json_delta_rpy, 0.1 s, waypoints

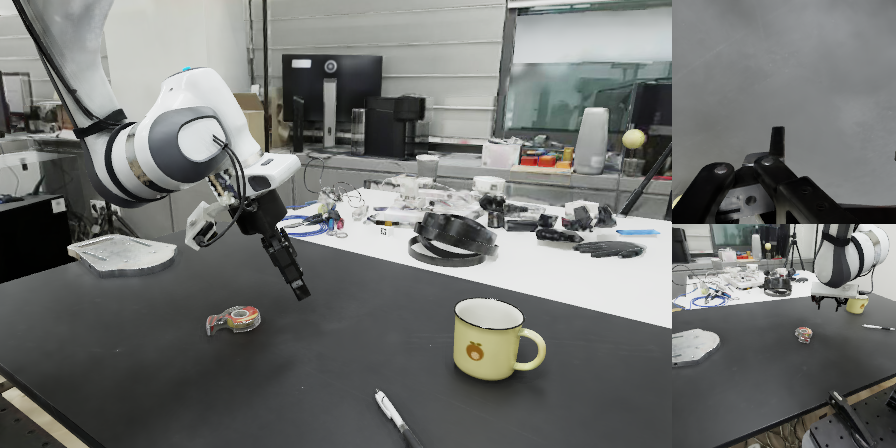R 528 -25 92, 27 -29 -92, 66 75 -5, 66. Camera 2 -449 399, 79 53 -29, 56 -83 0

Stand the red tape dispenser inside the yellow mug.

{"arm": {"position": {"x": -25.7, "y": 54.9, "z": -11.1}, "rotation": {"roll": -4.4, "pitch": -6.9, "yaw": -1.7}}}
